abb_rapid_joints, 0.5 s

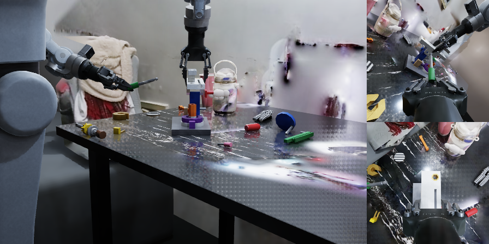R joints 46 83 -116 79 120 -34 -10, 564 -25 144, 15 21 -97, 79 -62 -1, 54. L joints 22 -16 65 -98 -99 -7 34, 419 137 126, 45 -85 -28, -55 -51 66, 19. Camera -278 -1018 304, 61 76 -22, 78 -62 0
T_ROB_R: MoveAbsJ [45.9,83.1,-116.0,78.9,120.5,-34.4,-9.6], vmax, fine, tool0;
T_ROB_R: g_MoveTo 54.0;
T_ROB_L: MoveAbsJ [21.8,-15.7,65.3,-98.5,-98.6,-7.3,33.8], vmax, fine, tool0;
T_ROB_L: g_MoveTo 19.3;

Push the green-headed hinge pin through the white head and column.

T_ROB_R: MoveAbsJ [44.1,83.5,-116.4,78.1,120.1,-33.5,-9.2], vmax, fine, tool0;
T_ROB_R: g_MoveTo 13.5;
T_ROB_L: g_MoveTo 0.0;
